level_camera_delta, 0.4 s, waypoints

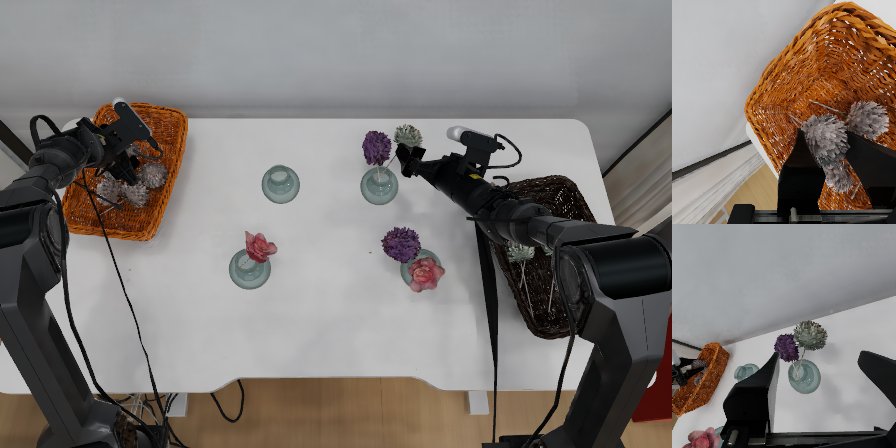R 171 751 494, -38 47 79, 85 52 10, 99. L -410 814 539, -6 84 53, 63 45 -64, 46. Camera 907, 1 90 43, 100 -1 0

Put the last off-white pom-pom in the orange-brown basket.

R501499502495509506501 L494519512503500502481
